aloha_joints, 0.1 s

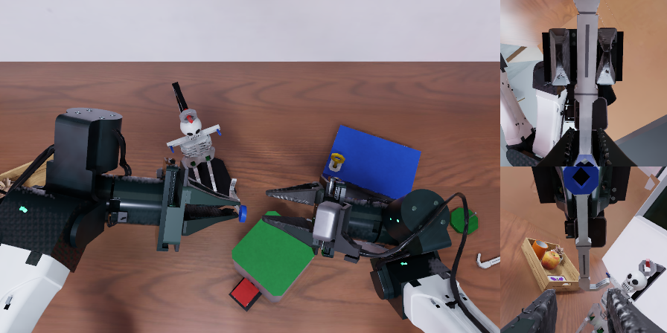R joints 14 77 33 54 -68 -24, 268 -30 286, 14 99 7, 82 -16 54, 34. L joints -15 76 72 -45 68 -98, 250 26 331, 3 -95 -31, 81 -16 56, 6. Camera 74 -4 803, 44 1 -90, 0 -100 -1
[-0.258, 1.326, 1.256, -0.780, 1.182, -1.703, 0.06, 0.243, 1.347, 0.576, 0.937, -1.188, -0.416, 0.35]

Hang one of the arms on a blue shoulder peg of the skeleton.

[-0.263, 1.342, 1.252, -0.779, 1.182, -1.698, 0.00, 0.243, 1.344, 0.575, 0.938, -1.191, -0.414, 0.35]
